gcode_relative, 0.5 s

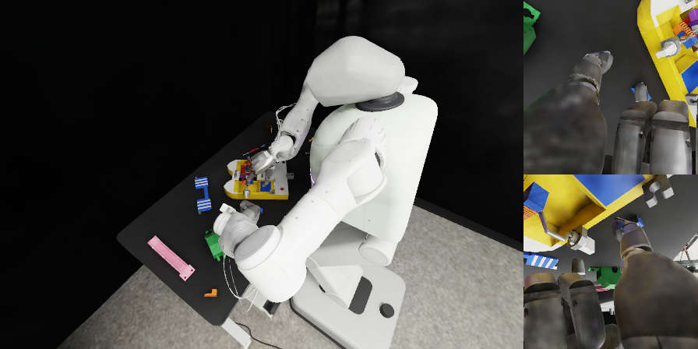R 378 70 95, 12 20 -97, -78 -59 -22, 56, tips -53 -64 200, -51 -132 201, -24 -79 96, -4 -83 91, 16 -88 80. L 344 248 110, 78 -39 -50, -51 -85 -14, 44, tips -48 68 199, -47 121 199, -25 76 100, -5 79 94, 14 83 85. Camera -22 656 935, 36 -57 -74, -84 -54 0

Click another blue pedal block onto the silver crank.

T1 G91 G1 X-16.0 Y17.9 Z-7.5 A-1.7 B0.0 C0.0 S58.6
T2 G91 G1 X0.3 Y0.1 Z0.2 A0.0 B0.0 C0.0 S44.3
